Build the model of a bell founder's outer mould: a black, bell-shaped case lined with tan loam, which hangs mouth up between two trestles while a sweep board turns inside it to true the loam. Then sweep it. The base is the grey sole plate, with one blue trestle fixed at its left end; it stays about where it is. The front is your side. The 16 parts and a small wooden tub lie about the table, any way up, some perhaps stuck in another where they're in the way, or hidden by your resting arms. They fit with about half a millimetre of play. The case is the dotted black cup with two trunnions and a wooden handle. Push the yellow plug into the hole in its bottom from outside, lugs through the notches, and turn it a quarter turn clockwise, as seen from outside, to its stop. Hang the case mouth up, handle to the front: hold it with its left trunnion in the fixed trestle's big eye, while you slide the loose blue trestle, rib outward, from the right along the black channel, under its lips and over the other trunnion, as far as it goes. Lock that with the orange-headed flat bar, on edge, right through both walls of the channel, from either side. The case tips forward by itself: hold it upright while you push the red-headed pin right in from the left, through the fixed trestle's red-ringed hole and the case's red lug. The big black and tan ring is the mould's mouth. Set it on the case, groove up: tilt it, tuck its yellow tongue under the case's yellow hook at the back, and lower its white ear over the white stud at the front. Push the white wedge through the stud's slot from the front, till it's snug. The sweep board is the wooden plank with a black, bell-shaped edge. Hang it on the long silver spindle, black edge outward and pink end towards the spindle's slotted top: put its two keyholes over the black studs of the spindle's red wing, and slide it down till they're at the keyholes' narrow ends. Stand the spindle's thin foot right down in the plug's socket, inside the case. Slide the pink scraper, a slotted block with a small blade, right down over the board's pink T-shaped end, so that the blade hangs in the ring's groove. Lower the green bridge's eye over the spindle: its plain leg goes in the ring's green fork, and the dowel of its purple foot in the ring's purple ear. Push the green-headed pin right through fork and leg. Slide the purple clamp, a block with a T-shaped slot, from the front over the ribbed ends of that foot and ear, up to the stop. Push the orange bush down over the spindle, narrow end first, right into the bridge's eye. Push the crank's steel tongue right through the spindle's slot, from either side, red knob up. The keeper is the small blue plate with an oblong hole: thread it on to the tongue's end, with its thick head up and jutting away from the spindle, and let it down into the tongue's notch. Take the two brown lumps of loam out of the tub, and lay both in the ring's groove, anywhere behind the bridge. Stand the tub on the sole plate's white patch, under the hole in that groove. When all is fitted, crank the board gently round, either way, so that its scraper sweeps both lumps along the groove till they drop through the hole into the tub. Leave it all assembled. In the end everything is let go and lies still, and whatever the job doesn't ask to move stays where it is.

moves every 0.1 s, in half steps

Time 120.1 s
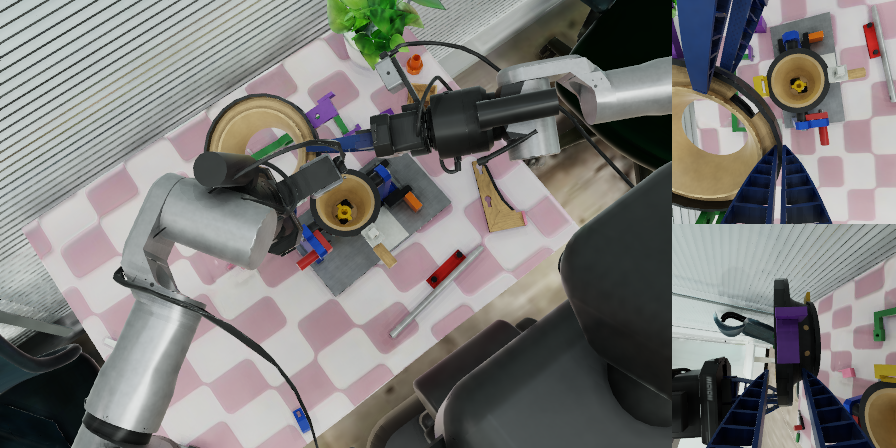C576 R488716332404526494523592531033e623684341 L480724313522592531553515417004e449660228

R486504501
R490502502
R496500502500502500467
R499498501500502500467
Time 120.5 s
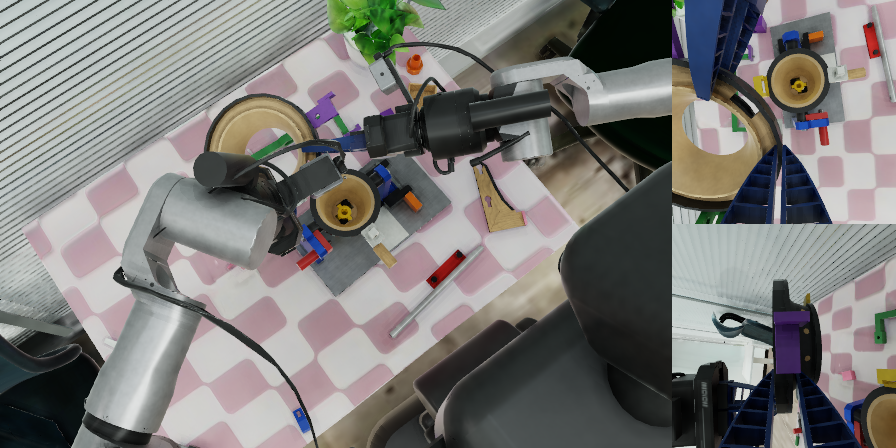C576 R486717332404526495523592532018e621686341 L480724313522592531553515417004e449660228

R500498500499500501481
R499498499500500500485
R499498499500500500485
R499498499501500501485
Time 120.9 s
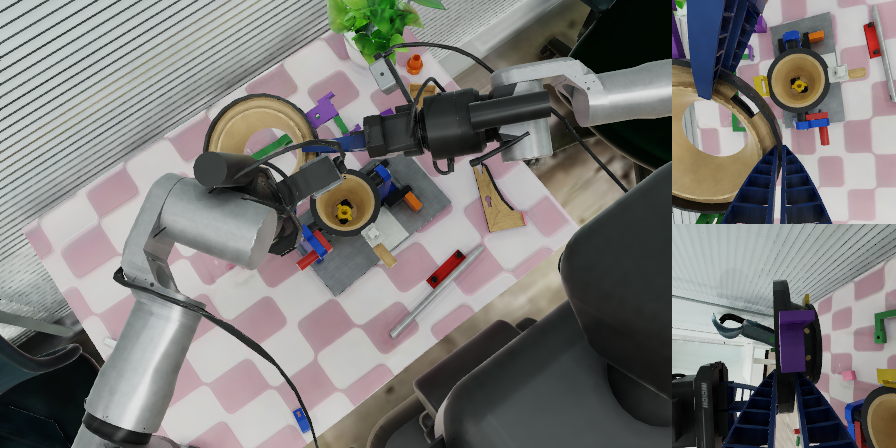C576 R486717332404526495523592531016e621686341 L480724313522592531553516417004e449660228

hold
hold
hold
hold
L500500500501500499514
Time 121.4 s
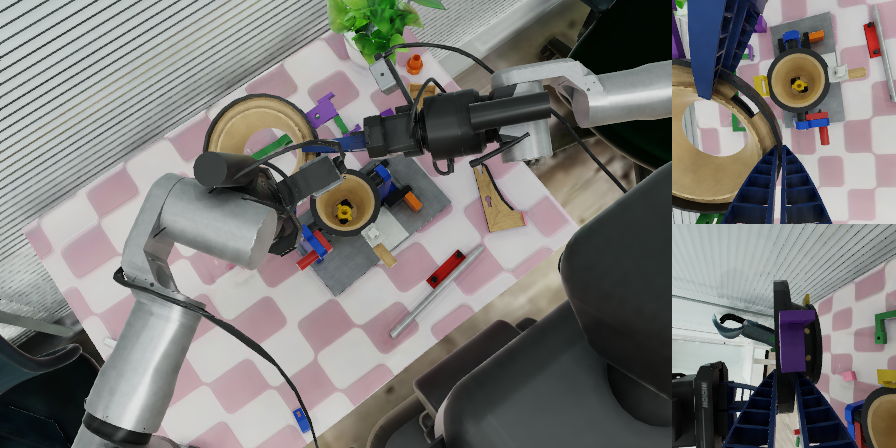C576 R486717332404526495523592532016e621686341 L480724313522592531553516417005e449660228

L500500500500500500514
L499502499500500500510
L497504497
L498506496
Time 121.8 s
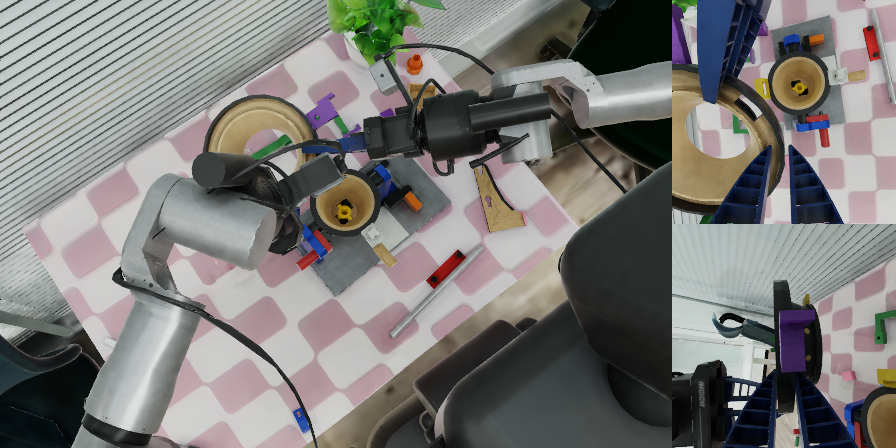C576 R486717332404526495523592532016e621687340 L480723314523592532553516417016e449660228

L497504497
L496504496
L493494493
L492484490
L487466485
L483454480
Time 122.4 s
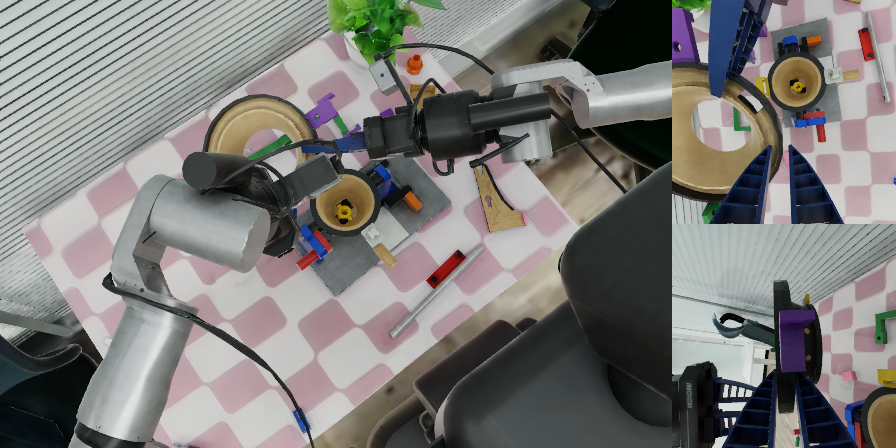C576 R486717332404526495523592532016e621687341 L479718312523592532553515417016e449658226

L487470488
L494492495
L498504496
L497504497
L497504497
L496504496
L496504496
L497504497
R514504496494498500490 L497504497
